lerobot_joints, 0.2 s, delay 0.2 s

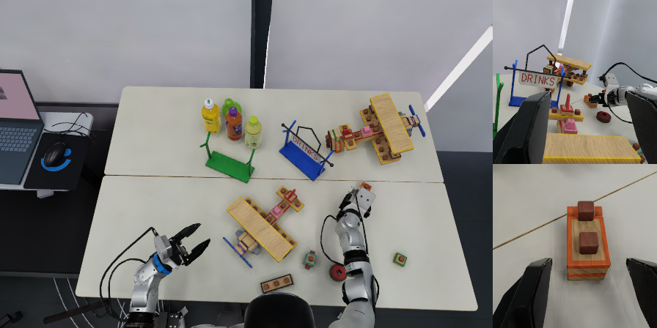R joints -45 -28 17 43 56 12 -35, 417 -302 40, 72 -48 -51, -56 -83 -1, 53. L joints 13 58 17 -14 -77 -1 -54, 247 178 230, 59 -78 20, -81 -55 21, 49. Camera 41 49 1048, 44 2 -90, 2 -100 -2
{"right_j1.pos": -45.5, "right_j2.pos": -28.4, "right_j3.pos": 17.4, "right_j4.pos": 42.6, "right_j5.pos": 55.6, "right_j6.pos": 11.9, "right_j7.pos": -34.9, "right_grip.pos": 65, "left_j1.pos": 13.5, "left_j2.pos": 58.0, "left_j3.pos": 17.0, "left_j4.pos": -14.3, "left_j5.pos": -77.1, "left_j6.pos": -0.9, "left_j7.pos": -54.2, "left_grip.pos": 60}

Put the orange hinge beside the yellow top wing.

{"right_j1.pos": -49.7, "right_j2.pos": -26.2, "right_j3.pos": 18.0, "right_j4.pos": 55.3, "right_j5.pos": 53.4, "right_j6.pos": 7.3, "right_j7.pos": -28.1, "right_grip.pos": 66, "left_j1.pos": 13.5, "left_j2.pos": 58.0, "left_j3.pos": 17.0, "left_j4.pos": -14.3, "left_j5.pos": -77.1, "left_j6.pos": -0.9, "left_j7.pos": -54.2, "left_grip.pos": 61}
